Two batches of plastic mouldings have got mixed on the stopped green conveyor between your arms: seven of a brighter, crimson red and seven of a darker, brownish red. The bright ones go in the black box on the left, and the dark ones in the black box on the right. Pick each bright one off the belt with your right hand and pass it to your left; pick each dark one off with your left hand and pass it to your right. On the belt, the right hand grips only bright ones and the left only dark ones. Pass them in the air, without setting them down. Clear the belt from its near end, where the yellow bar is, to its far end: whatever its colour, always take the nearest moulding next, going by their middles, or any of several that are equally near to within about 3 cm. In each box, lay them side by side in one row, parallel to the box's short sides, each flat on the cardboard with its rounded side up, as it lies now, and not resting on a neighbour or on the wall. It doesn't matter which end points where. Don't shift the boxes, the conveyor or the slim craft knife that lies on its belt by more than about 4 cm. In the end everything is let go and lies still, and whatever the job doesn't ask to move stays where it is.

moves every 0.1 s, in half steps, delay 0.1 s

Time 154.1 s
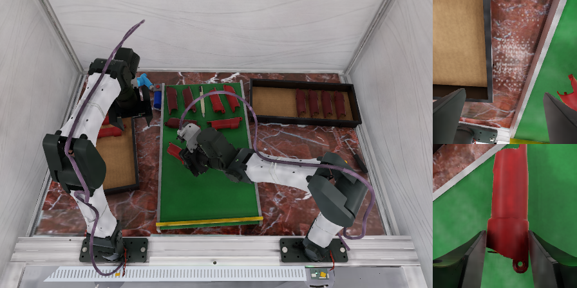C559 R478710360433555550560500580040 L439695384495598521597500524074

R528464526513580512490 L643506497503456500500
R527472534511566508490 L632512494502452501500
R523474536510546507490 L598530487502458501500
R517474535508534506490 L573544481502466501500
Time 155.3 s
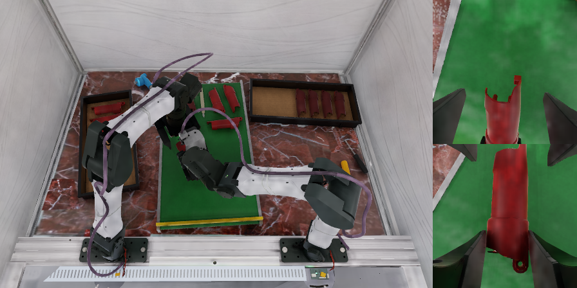C559 R480710360455552573585499553040 L470712379488598515587503549074

R503466520508512506490 L503478500508500499500
R503466520508512506490 L503478500508502499500
R503466520508512506490 L504478498508502499500
R502466518508512506490 L503478500508502499500
R503466520509512504490 L504476498507502500500
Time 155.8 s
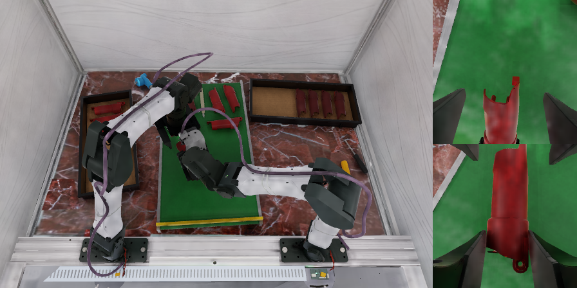C559 R480711360455552573585500553040 L470712380488598516587503549074

R503466520509512504490 L501476498507502500500
R503466520509512504490 L501476498507502500500
R502466518509510504490 L501476498507502500500
R502466518508510506490 L501476498507502500500
R501468516506510505490 L501476498508502499500
R501470516506508505490 L504476498508502499500
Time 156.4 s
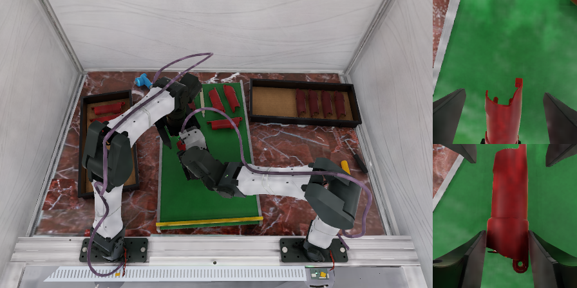C559 R481710361456551574585499552040 L470712380488598516587503549074

R501470516506508505490 L502478497506500499500
R502472514506508505490 L501486498
R502474514506508505490 L501492498
R502474514505508504490 L501492498
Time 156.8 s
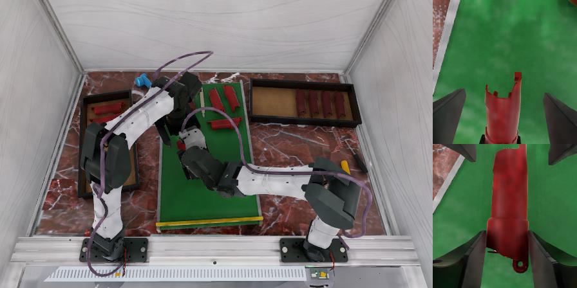C559 R480710361456551574585499552040 L470710380488598518587501549074

R502474514505508504490 L501492498
R502472514506508505490 L501492498
R502474514505508504490 L501492498
R502474514505508504490 L500492500
R502474514505508504490 L502492501
R502474514505508504490 L500492503
R502476514505508504490 L502492501
R503478512505508504490 L500494500
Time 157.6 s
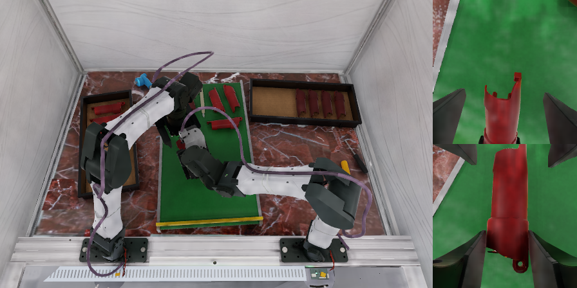C559 R480709361456550574586499552040 L471710380488598519587501549074

R505484511505506504490 L502492501
R504484508503506502490 L499492502
R504484508503506502490 L502492501
R504484508503506502490 L500494500
R502492504502502501490 L500500500500500500486
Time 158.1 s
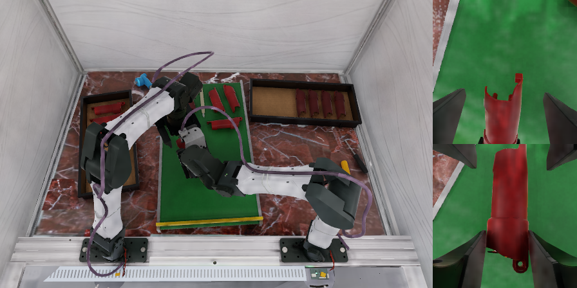C559 R480708361456550575586499551040 L471710380488597519587501549074

R498500499500500500490 L498506499497500500486
L498506499497500500460
L498506499497500500460
L498506499497500500465
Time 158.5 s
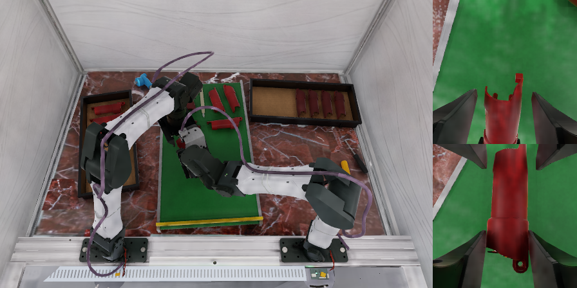C559 R480708361456550575586499551040 L471710380488597519587501549044

L500506497497500500481
L500506497497500500481
L501504498497500500481
R500500500500500500525 L500504497
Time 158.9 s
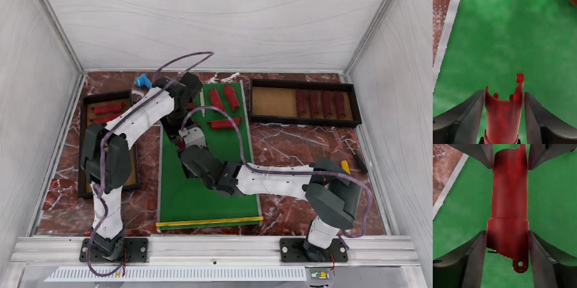C559 R480708361456550575586499551040 L471710380488597519587501549036

R500500500500500500525 L500506497
R500500500500500500523 L500506500
L500504500
L501506498
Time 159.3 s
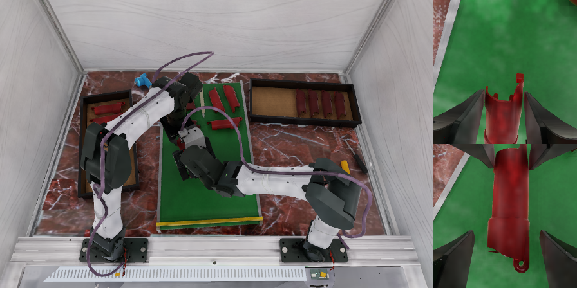C559 R480708361456550575586500551064 L471710380488597519587502549036

L501506498
L501506498
R508496489 L501504498
R516494475 L501506498
R542484449500494500500 L493502513
R572474428500490500500 L485496524
R593464471502472501500 L463488537500520500490
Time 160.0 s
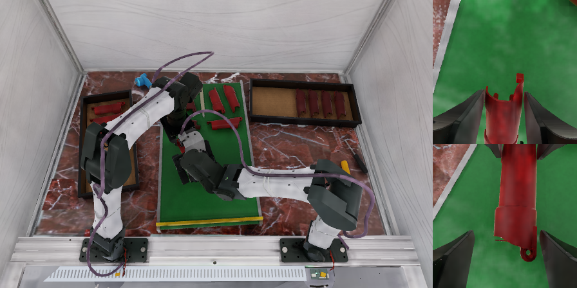C559 R482709357454551573585499553064 L471710380488597519587501549036

R590458523502454504500 L438486541497540500490
R576474569502440501500 L414492537496564502490
R564490588504432498500 L412490533496580499490
R543498578504418498500 L418488527498594496490
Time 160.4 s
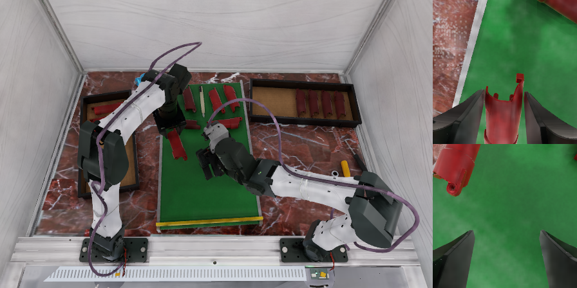C559 R497702362444550566577502563064 L461708385489597519593504536036

R527496569506408502500 L425486522500602493490
R521492580506402505500 L425484518503604492490
R521484587507400507500 L427486516503606492490
R523486584507400507500 L427490516504606491490
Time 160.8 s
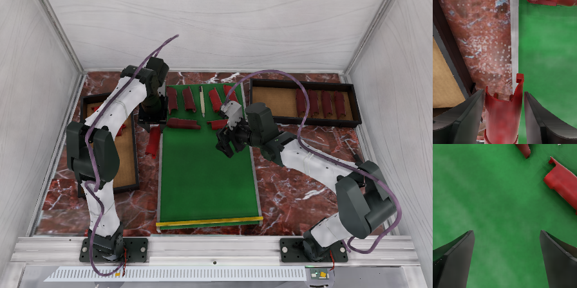C559 R506704380428552546555502584064 L448706388497598519600504496036

R528492574504400508500 L428496514504606491490
R526502553501408508500 L427500512504606491490
R527510534497418508500 L429502510504606491490
R526516512494430508500 L429504506503608490490
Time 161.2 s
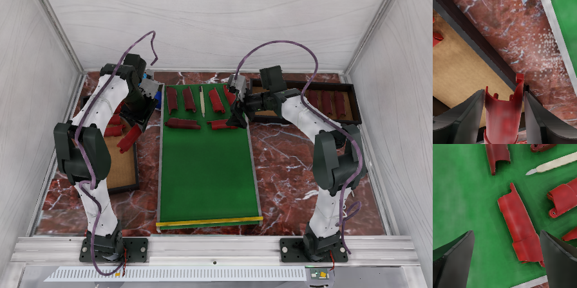C559 R511703402416551518519498598064 L434706390506598517588503453036

R526516502491440509500 L430510501500608490490
R524522490489452509500 L431520497500608490490
R523530482486462509500 L431530497498606489490
R518532468483474510500 L446554500498592489490
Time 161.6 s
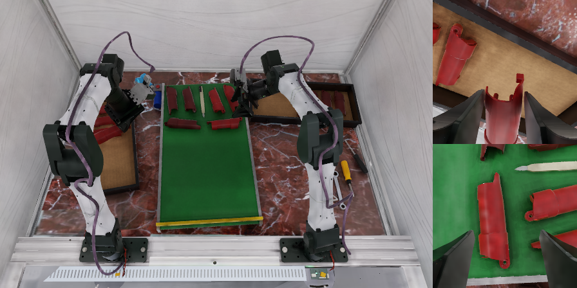C559 R514707411414552497493496600064 L421706391513598513559503419036

R511528464485482511500 L460576498495578489490
R506510465487490511500 L484580498494554488490
R504494474491494513500 L503576500497536488490
R504492478491498513500 L509552509501520486490
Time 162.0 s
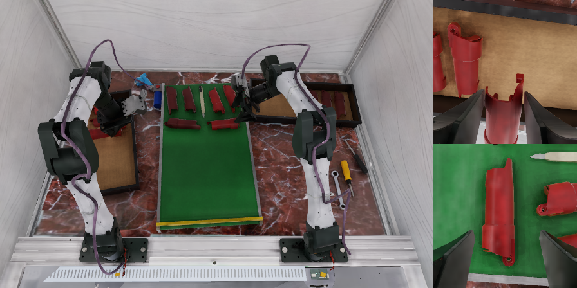C559 R516713409416552488485498599064 L413713390516599504530500405036

R504492478489498512500 L510536510502512487490
R504492478489498512500 L510524510502508487490
R503486482492500511500 L508524506501504488490
R503486482490500510500 L509524501499502487490
